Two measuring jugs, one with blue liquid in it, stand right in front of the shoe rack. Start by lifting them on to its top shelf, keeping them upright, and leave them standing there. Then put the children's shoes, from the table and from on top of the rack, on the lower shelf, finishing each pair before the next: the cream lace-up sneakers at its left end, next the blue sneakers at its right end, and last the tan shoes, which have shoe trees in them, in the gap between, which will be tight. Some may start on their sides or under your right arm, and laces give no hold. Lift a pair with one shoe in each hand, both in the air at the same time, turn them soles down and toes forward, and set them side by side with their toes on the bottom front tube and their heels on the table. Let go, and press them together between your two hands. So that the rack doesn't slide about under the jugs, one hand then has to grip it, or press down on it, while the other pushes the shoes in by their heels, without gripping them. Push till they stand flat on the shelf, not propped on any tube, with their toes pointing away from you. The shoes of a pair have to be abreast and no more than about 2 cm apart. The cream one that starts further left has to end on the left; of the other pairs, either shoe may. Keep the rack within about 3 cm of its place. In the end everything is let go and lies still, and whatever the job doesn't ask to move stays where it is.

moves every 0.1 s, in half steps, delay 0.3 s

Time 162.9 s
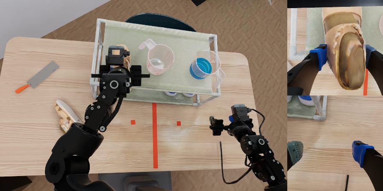C572 R609681284497584555600500506077e630632206 L511653311510584553599489499050e478626240

L540516432500514498490
L540516430500514496490e498524456
L538516428502514496490e503528452
L538520426500514496490
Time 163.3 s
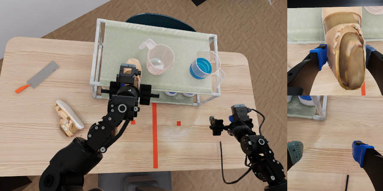C572 R609681284497584555600500506077e630632206 L518654301516583554599487491050e475628233

L542522422498516496490
L540528430498514496490
L542536434498512498490e517530453
L542540434494512498490e525534453
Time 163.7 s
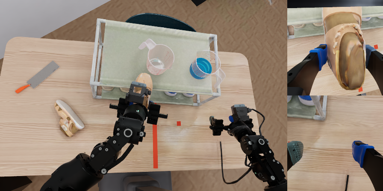C572 R609681284497584555600500506077e630632206 L525655289524580555597485481050e475632225

L553550441492512496490
L552556455494508498490
L552562461492508500490
L550568471490506499490e554544471
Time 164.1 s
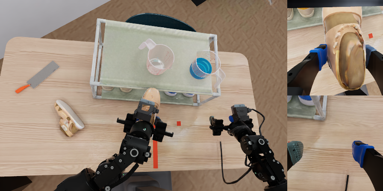C572 R609681284497584555600500506077e630632206 L532660278527579554595485474050e477636218

L547570480492502502490e564546469
L549570483490498499490
L551570487490502499490
L550570493492502502490
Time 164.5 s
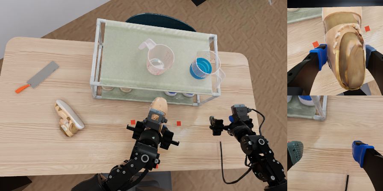C572 R609681284497584555600500506077e630632206 L540671274528581552594487470050e483641214

L546570496492500504490e565528487
L546566498494502502490e569526486
L548568495492498500490
L544570492490498501490
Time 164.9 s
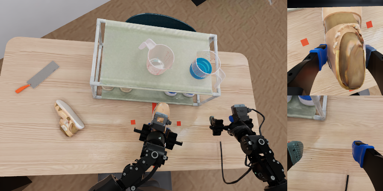C572 R609681284497584555600500506077e630632206 L547684273525584549595488471050e493647213

L542570494492500502490
L540570496496502502490
L530550496
R496498498 L520534493
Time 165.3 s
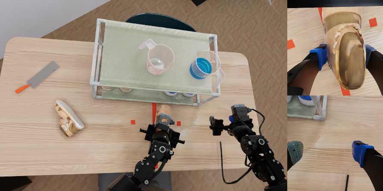C572 R609681284497584555600500506077e630632206 L554699274522586546596490474050e504651212

R492496494 L516526497
R490498493 L512520495498502498522
R492498494 L510508493496502498522
R492498494 L509472486496502498519
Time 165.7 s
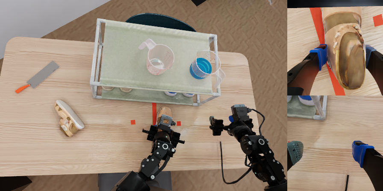C572 R609681283497584555600500506077e630632206 L556707274521587546596491473050e508651213

R492498494 L503446480
R496500496 L505456484
R496500496 L495464478496498498506
R496500496500498498500 L487454473492492496506
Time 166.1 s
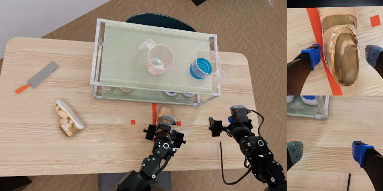C572 R607681283496584555600500506077e630632206 L557704275522586546596489473071e508651214

R496498496 L491442479494490492500
R496500496 L471460482492484494506
R496500496 L453474485492476494506e500498454
R496498496 L435494487492476496507e501496444
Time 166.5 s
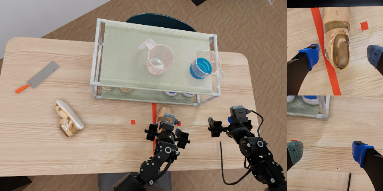C572 R607681282497583555600500506077e630632205 L556693274523585547596486477076e505651212

R496498496 L431508480488476495500
R496500496 L433514480488480495500
R496500496 L429516484490480499500
R496500496 L425518486492482500500e500492460
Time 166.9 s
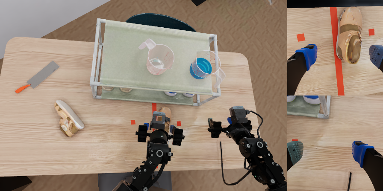C572 R606680281496583555600500507077e630632205 L544686274519585549598481495085e503650205

R496500496 L427518486492482500500e506492462
R496500496 L427522484490478499505
R496498496 L435520485490482497505
R496498496 L429520488492482500500
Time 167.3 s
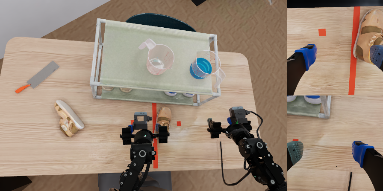C572 R606680281497583555600500507077e630632205 L528688275511586549598482509085e501648200

R496500496 L425522488492482502500
R498500496 L427526486492482500500
R498500496 L427524488492484500500e497496490
R496498496 L427524486492482500500
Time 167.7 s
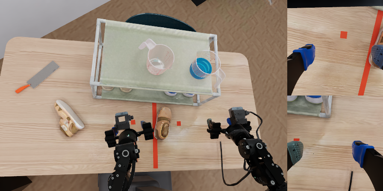C572 R605680281497583555600500507077e630632205 L515689275506587549596481522090e499647197

R496498498500498500500 L427522486492480500500
R496498496 L431524484492482498500
R498498496 L427522488492482498505
R496498496 L426520490492482498505
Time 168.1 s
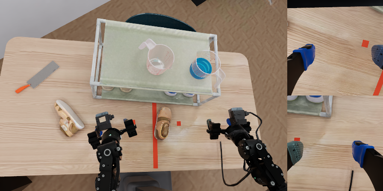C572 R605680280496584555600500507077e630631204 L502692275501587548592481533090e498646196

R496498498 L426518492494482500500
R494498496 L426516494496482498500
R494498496 L428516492496482498500
R494498494 L432514492496482498500
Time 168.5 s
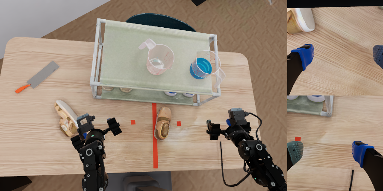C572 R604679280496584555600500508077e630631204 L487695274495589546587482545094e496646197

R496500496 L458512492496488498500
R496500496500498500500 L466510492498492498500
R494498496 L468512492498492496500
R494498494 L464512492496490498500
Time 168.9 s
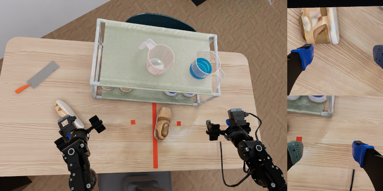C572 R604679279496583555600500508077e630631204 L473696274490589544581482556094e493645199

R494498496 L474510493496492498500
R496500498500498500500 L482508495
R496500498 L486508493498496498500
L486508493
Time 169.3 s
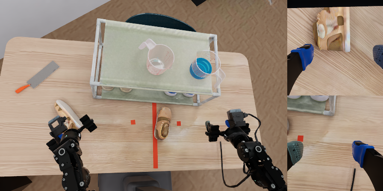C572 R603679278495583555600500508077e630631203 L466697273488589543577481561094e492645201

R496500498 L488508491496496496500
R496498498 L488508491496496496500
R496498498 L488508493
L496508494
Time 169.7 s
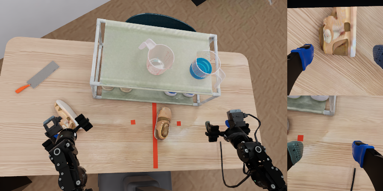C572 R603679278495583555600500508077e630631203 L463698273487589544575481563094e491645202

L500508492
L504508492
L504508492
L504508492
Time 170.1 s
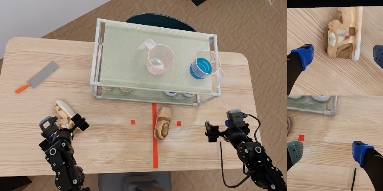C572 R602679278495583555600500509077e630631203 L460698274486589543574480564094e490645203

L504508492
L504506494
L504504496
L502504496
hold
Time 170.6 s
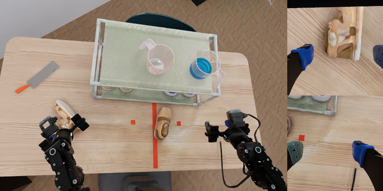C572 R602679278495583555600500509077e630631203 L460698273487589543574480564094e490645203

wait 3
L498520506502498500500
L495538512504496500500
L497548516
L503550522
L505542520
L505534520502500500500
L505518516504500500460
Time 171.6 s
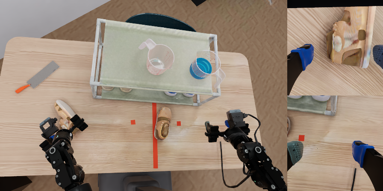C572 R602679278495583555600500509077e630631203 L458707274486589543573480565094e491646207

L506506508502500500460
L500502500498498502460
L498502498498498502460
L498502498498498502460
